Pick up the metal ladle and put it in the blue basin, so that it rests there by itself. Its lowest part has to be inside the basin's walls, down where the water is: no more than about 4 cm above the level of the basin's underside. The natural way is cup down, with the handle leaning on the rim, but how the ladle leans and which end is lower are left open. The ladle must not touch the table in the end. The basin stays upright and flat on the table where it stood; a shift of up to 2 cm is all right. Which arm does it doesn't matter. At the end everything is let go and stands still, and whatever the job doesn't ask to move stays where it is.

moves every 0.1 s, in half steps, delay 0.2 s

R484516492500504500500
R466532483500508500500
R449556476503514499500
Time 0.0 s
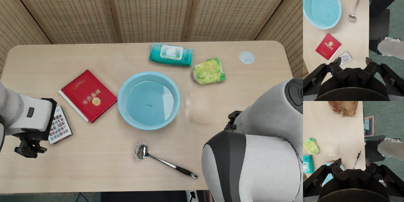C569 R552652273499600496491496401085e543563158 L424651281501600497495497400085e418564165

R436574470503516499500
R438578467504518500500
R444582465504518500500
R447582467506520501500
R452578471506518501500
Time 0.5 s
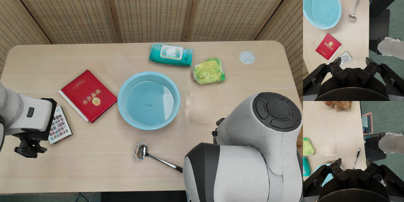C569 R544661270500600496484496401085e542564157 L424651281501600497495497400085e418564165

R454582472504518500500
R454584472504520500500
R457584474504518500500
R456590475502518501500
R459592479502518501500
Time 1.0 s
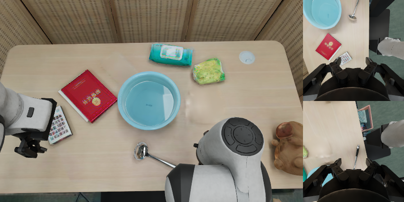C569 R537675265500600499474499403085e542564157 L424651281501600497495497400085e418564165

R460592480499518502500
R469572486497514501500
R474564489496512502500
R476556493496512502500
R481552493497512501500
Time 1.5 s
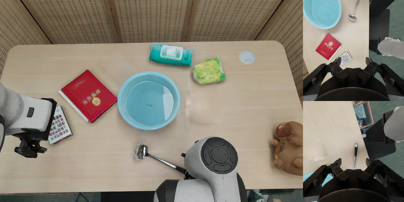C569 R531688262501600501466501406085e541562162 L424651281501600497495497400085e418564165

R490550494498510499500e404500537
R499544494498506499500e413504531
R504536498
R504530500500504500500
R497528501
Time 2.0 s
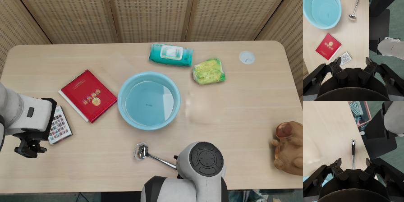C569 R527695260501600500460500408085e530561167 L424651281501600497495497400085e418564165

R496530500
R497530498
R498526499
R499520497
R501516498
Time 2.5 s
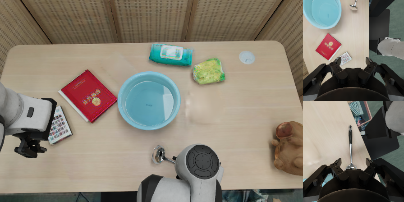C569 R526698260502600501459502409085e525562169 L424651281501600497495497400085e418564165

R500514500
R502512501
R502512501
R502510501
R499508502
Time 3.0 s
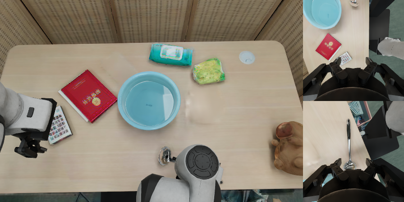C569 R526699260501600501459501409085e525561170 L424651281501600497495497400085e418564165

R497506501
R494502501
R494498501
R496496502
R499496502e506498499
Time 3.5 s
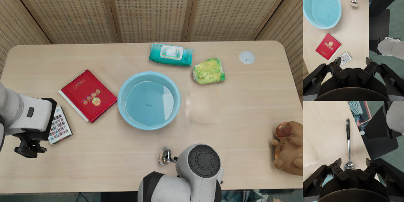C569 R527701260500600500459500409085e524561173 L424651281501600497495497400085e418564165

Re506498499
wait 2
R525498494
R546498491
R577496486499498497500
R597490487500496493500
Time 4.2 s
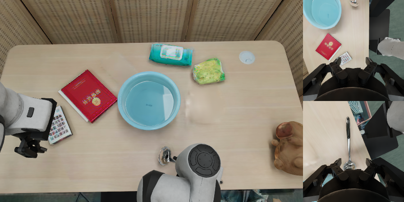C569 R526701260498600500459499409085e522562173 L424651281501600497495497400085e418564165

R601484489504496490500
R579482494505498489500e339636441
R569480495506498487500e359640451
R559482496505498489500
R549488493502498492500e405618479
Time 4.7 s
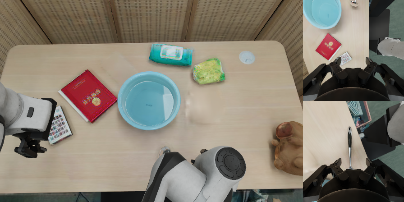C569 R538702257496600499461497408085e497576169 L424651281501600497495497400085e418564165

R550490491502500492500
R546492491501500494500
R543492491501500494500e439590500
R540492492501500494500
R537494493501502494500
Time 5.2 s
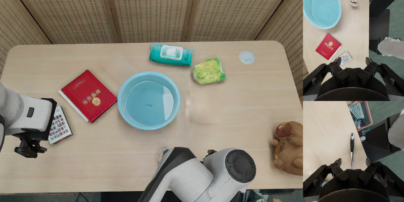C569 R544701257497600499462499407085e482592167 L424651281501600497495497400085e418564165

R536494491
R531496491
R524496491
R521496492
R519494493e483540494
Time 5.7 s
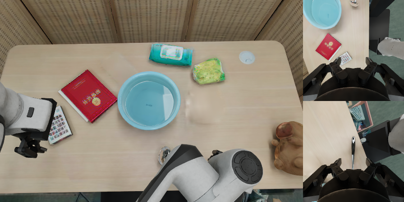C569 R548701257498600500463499407085e477600169 L424651281501600497495497400085e418564165

R518494494e488530493
R518494494e491522495
R513496494
R513498494
R509498496e497508498
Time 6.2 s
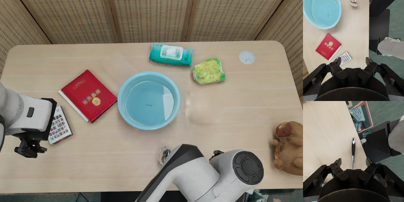C569 R549701256499600500462500407085e474604169 L424651281501600497495497400085e418564165

R506498499e500498500
Re504488500
R497500501e508482502
R494502501e508480502
R494502501
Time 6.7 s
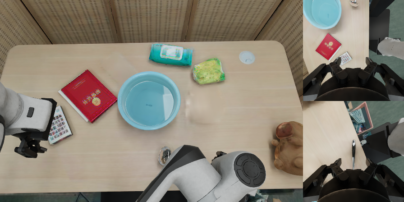C569 R551700256501600500462501408085e473608168 L424651281501600497495497400085e418564165

R494502501
R494502501
R494502501
R494502501
R494502501
R496502500
R496500500
Re504488500
Re504490500
Re504490500
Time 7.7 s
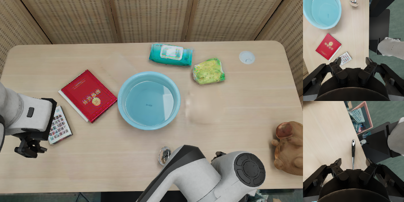C569 R550701255500600500462500408085e473607169 L424651281501600497495497400085e418564165

Re504490500
Re504490500
R504498500e504490500
R508496502e504488500
R506496501e504488500
R506496501
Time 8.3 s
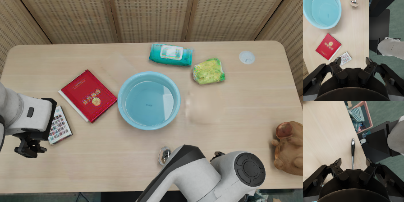C569 R549701255499600500462499408085e473607169 L424651281501600497495497400085e418564165

R517524499501500498478
R529552495499502497478e494476560
R529554492499502497478e496474561
R525572490498504499492
R508586491
R498590492497502505500
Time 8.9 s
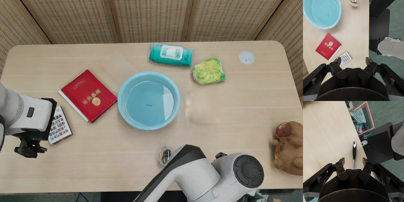C569 R553705256502600501462502408063e471609173 L424651281501600497495497400085e418564165

R490576494496502507500
R485556498496502507500
R482534503499502506500
R482522503500500507500
R483516501501500506488e519450523
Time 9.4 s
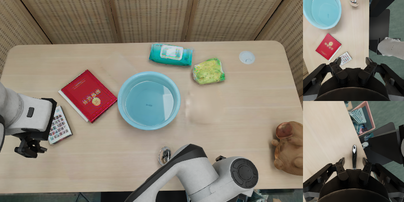C569 R556717254503600500461501408063e469609184 L424651281501600497495497400085e418564165

R484512499501500506488
R483512497500500504480
R483512497499502506491
R483512497499502506482
R484512495499502506490
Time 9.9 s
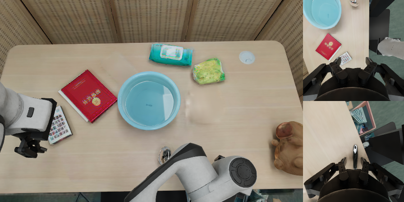C569 R556718255503600500461502408047e469608186 L424651281501600497495497400085e418564165

R486508496499500506460
R490504496500500504466
R496502500499500502467
R500500500500500500481
R500500500500500500481
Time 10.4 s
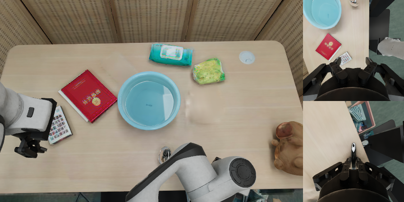C569 R554720255500600500460500408019e472602188 L424651281501600497495497400085e418564165

R500500500500500500481
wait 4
R500474500
R499448502
R492402509
R488364512
R479346520e519512371
R470342526501502494490e511532380
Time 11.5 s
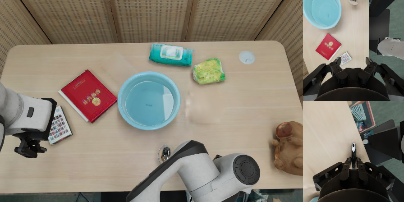C569 R553713257498600500461499408019e473600185 L424651281501600497495497400085e418564165

R481386516501502491490
R490428508499502490490
R503464495497504489490
R510480487496506491490
R510484487495506492490
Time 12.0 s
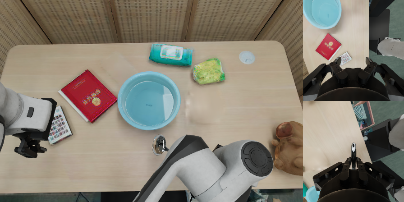C569 R548693262496600502463500407019e476599172 L424651281501600497495497400085e418564165

R508486486495506492490
R505486491497504493490
R502488497
R498492499
R497496501
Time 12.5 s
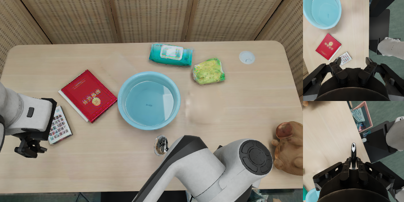C569 R549691261499600500460499408019e475602171 L424651281501600497495497400085e418564165

hold
hold
hold
hold
hold
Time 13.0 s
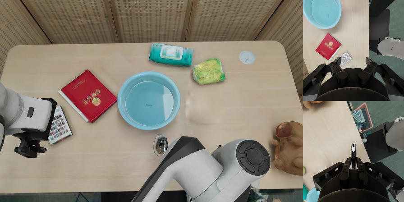C569 R549690261501600500460500408019e474604170 L424651281501600497495497400085e418564165

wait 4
R500500523500490500490
R500496549498482499490
R500490580498470496490
R500490603498464496490
R499492612496462495490
R497494616496462495490
R493494615496462495490
R489494613496460495490
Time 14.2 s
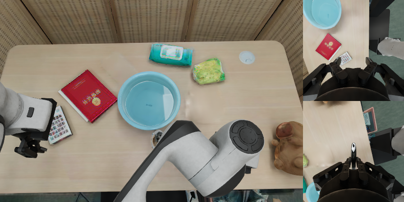C569 R549687272505600500475501403019e473601179 L424651281501600497495497400085e418564165

R483494612497460493490
R480494612497460493490
R478494611498460492490e525464574
R476494612500460493490e525466570
R471494611500460493490
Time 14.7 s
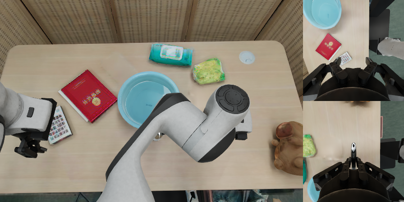C569 R548684290511599500496500400019e474597194 L424651281501600497495497400085e418564165

R467496611500460496490
R465496610500460496490
R464498612500458493490
R463498609500458493490
R459502609502458492490
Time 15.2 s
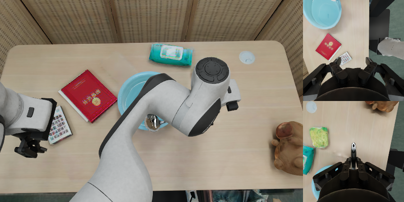C569 R544681308517598503517500402019e476596203 L424651281501600497495497400085e418564165

R455502608502460492490
R452504604502460492490
R449508602502460492490e518494551
R446510603502458492490e518498551
R446512596504460493490
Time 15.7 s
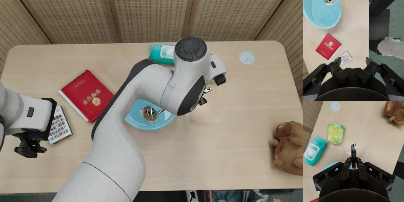C569 R538679326523597510538500408019e477597212 L424651281501600497495497400085e418564165

R440518594504458493490
R438522593504456493490
R444524580504460493490
R438534577505458491490
R432540576508454491490
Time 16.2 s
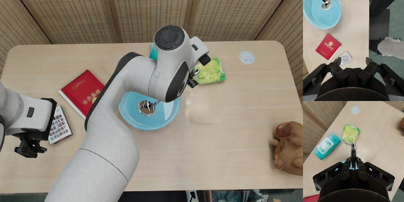C569 R530679342526595519558500418019e478599218 L424651281501600497495497400085e418564165

R444538560507462493490
R439546554510460492490
R434550551512456491490
R434556542515460491490
R439562531515464491490
